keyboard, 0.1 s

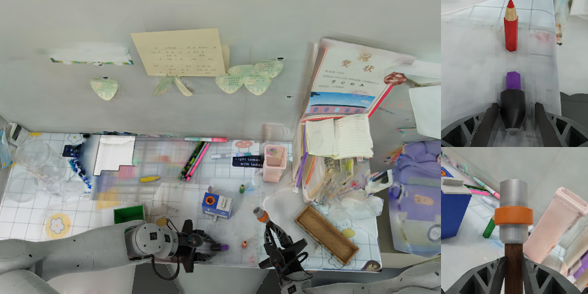R 133 1122 253, -29 26 92, 80 -47 38, 15. L -32 1204 201, 71 70 5, 7 0 -100, 38. Camera 1227, -1 91 41, 100 1 0

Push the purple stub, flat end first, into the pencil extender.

R> x15 L> d1 f2
